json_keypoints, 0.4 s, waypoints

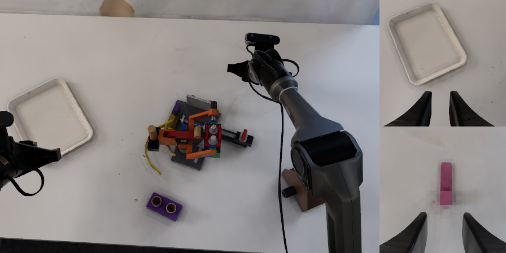R 554 -154 58, 49 -6 -87, -12 -99 0, 32. L 229 331 247, 58 12 -81, 17 -99 -3, 17. Camera -1 -14 873, 43 4 -90, 6 -100 -2
{"right": {"points": [495.1, -146.8, 162.7, 557.0, -127.6, 58.3, 550.9, -179.7, 58.3]}, "left": {"points": [159.7, 316.2, 343.4, 232.4, 312.6, 246.1, 226.1, 349.4, 247.3]}}

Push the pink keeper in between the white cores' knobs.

{"right": {"points": [504.9, -148.2, 146.5, 567.3, -128.9, 42.4, 560.9, -181.3, 42.2]}, "left": {"points": [159.4, 316.1, 343.5, 232.1, 312.4, 246.2, 226.1, 348.9, 247.5]}}
